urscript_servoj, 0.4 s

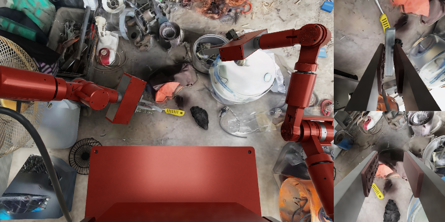R joints 156 -89 -89 -54 39 98 -21, 575 -136 307, 29 63 -72, 60 -71 -37, 30. L joints -38 97 -130 107 1 5 -87, 392 90 206, 9 -54 -84, 84 -41 35, 10. Camera 189 31 943, 24 -1 -97, 1 -100 1
servoj([2.7256, -1.5485, -1.5469, -0.9481, 0.6821, 1.7121, -0.3639]) # right
rq_move(172) # right
servoj([-0.6695, 1.6932, -2.2646, 1.8747, 0.0209, 0.0900, -1.5131]) # left
rq_move(229) # left

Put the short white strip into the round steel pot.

servoj([2.5686, -1.5401, -1.3216, -0.9964, 0.9724, 1.8787, -0.3705]) # right
rq_move(154) # right
servoj([-0.8790, 1.9255, -2.4018, 1.9692, -0.4410, -0.3776, -1.8280]) # left
rq_move(255) # left
